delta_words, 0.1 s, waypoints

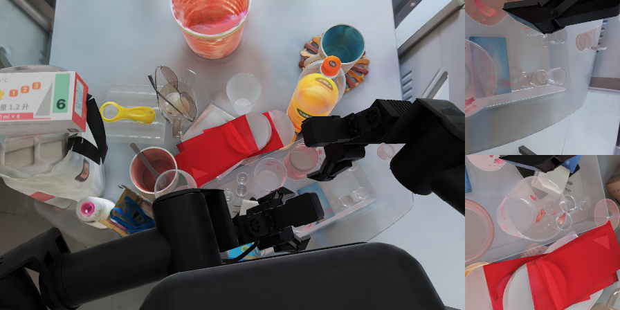R 155 809 193, -50 86 -9, -17 0 99, 78. L 128 813 68, 62 76 19, 30 0 -95, 80. Camera 898, 0 97 23, 100 0 0

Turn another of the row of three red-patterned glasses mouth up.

R left 4 down 5 near 2 tipnear 1 tipleft 1 open 1 L left 3 up 2 tipaway 0 open 1
